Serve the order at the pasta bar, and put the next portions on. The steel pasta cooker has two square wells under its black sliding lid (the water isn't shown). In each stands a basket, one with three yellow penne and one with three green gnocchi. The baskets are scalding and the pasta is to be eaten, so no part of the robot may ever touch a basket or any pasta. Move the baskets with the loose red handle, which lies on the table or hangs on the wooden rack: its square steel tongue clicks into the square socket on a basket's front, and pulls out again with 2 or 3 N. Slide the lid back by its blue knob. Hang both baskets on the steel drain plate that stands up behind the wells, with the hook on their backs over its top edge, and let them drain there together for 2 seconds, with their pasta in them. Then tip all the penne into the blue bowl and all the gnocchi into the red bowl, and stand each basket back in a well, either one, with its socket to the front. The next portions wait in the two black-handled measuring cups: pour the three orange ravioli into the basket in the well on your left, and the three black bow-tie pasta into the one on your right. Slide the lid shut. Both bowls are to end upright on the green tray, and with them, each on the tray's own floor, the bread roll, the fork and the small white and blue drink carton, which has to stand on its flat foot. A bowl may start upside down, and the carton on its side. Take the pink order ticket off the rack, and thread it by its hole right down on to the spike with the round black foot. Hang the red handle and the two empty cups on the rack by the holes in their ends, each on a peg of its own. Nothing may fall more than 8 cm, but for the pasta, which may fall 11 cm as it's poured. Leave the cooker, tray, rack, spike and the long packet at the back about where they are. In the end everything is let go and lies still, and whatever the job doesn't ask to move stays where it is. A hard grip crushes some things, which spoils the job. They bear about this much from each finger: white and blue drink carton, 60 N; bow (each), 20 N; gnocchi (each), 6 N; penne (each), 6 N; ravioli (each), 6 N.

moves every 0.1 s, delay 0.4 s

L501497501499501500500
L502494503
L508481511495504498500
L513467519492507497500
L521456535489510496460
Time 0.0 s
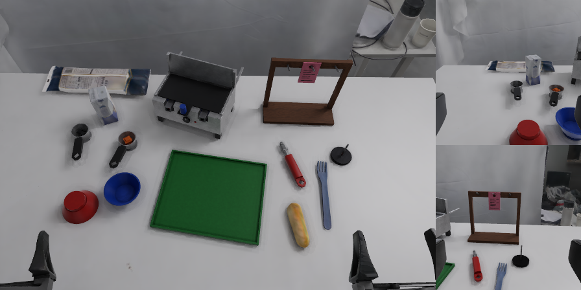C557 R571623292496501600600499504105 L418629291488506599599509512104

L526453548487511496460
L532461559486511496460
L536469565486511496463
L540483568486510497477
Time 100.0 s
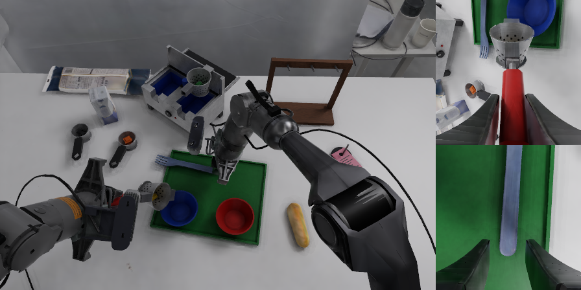C557 R501669347473596503514501599030 L458635310519581556475559423018

L513494498516513516490
L511497496516513516490
L510499494517513516490
L509500493518513515490
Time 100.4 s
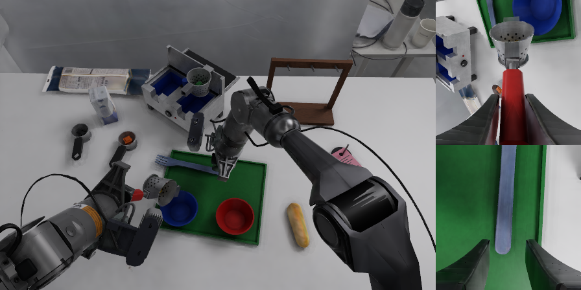C557 R501668348473596504514499599030 L463632311513574566455563437018

L509501492518513514490
L509503490517513513490
L507504490514512512490
L505505491512511511490
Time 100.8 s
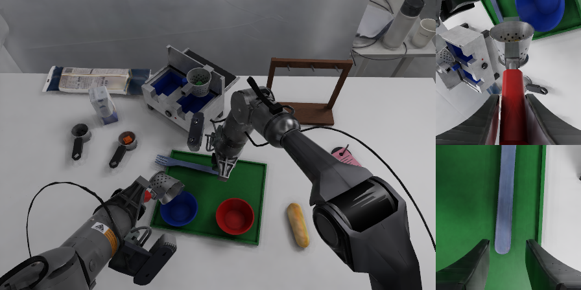C557 R501668348473596504514499599030 L466632308511565575436563455018

L503503494509508508490
L502500497508505505490
L501498500506503503490
L500498501504503503490
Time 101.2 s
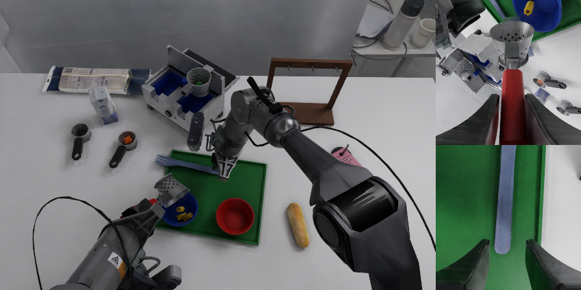C557 R501668348473596505514499599030 L469634305514556581424559472018

L500499501503503503490
L500499501503503503490
L501499500503502502490
L501499500
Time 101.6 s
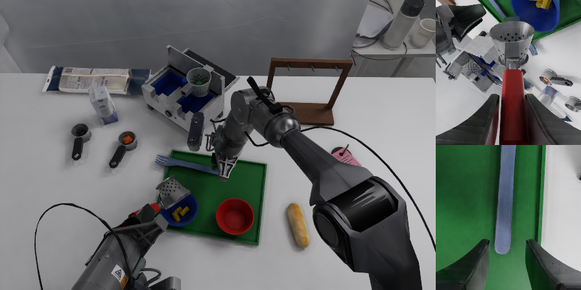C557 R501668348473596504514499599030 L470635304515554583422558477018

hold
hold
hold
hold
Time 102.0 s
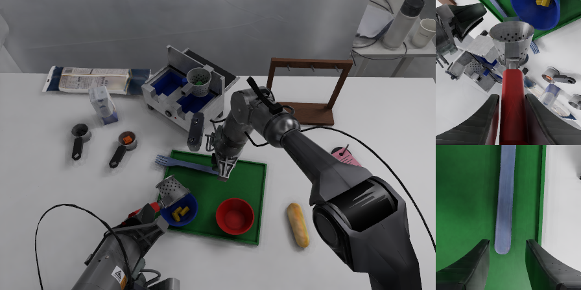C557 R501668348473596504514499599030 L470634304516552584420557480018

L498504498495498500490
L496508496491497499490
L494506498484493494490
L495500501478489488490
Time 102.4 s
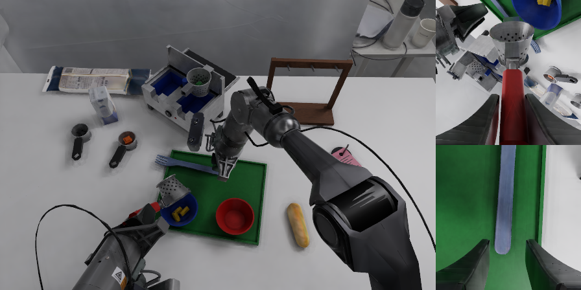C557 R501668348473596504514500599030 L470634304516552584420557480018

L497488507476485479490
L499478511476482472490
L496470517484481467490
L494464520491481464490
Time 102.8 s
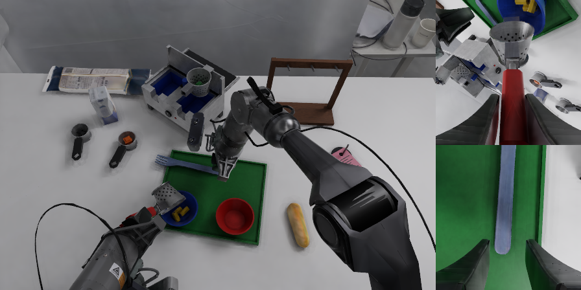C557 R501668348473596504514500599030 L467638303511563577425555465018

L485466515502481461490
L479468509510480460490
L471476506517478460490
L465484506519476461490
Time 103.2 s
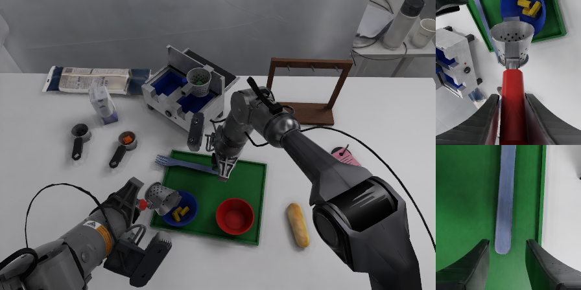C557 R501668348473596504514500599030 L462632308513576564455562436018

L468488514517477462490
L474488521515479463490
L493491527510487461490
L508494530505493459490
